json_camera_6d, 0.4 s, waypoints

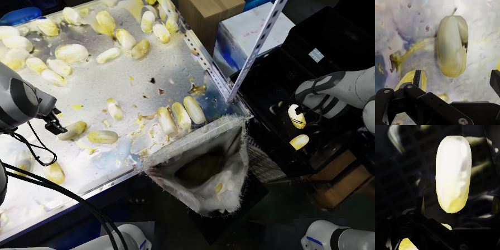R 621 -70 1019, 6 28 96, 98 -21 0, 88. L -499 -10 768, 0 38 92, -48 -81 33, 88. Camera 830, 0 -38 -92
{"right": {"position": [0.621, -0.070, 1.019], "rotation": [-0.197, -0.936, 0.292, 0.978, -0.207, -0.004], "gripper": 0.088}, "left": {"position": [-0.499, -0.010, 0.768], "rotation": [-0.875, 0.447, -0.188, -0.485, -0.808, 0.333], "gripper": 0.088}}

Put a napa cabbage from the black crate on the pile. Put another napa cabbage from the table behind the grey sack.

{"right": {"position": [0.627, -0.051, 1.085], "rotation": [-0.202, -0.957, 0.208, 0.978, -0.207, -0.004], "gripper": 0.088}, "left": {"position": [-0.511, 0.013, 0.833], "rotation": [-0.856, 0.480, -0.194, -0.517, -0.787, 0.336], "gripper": 0.087}}
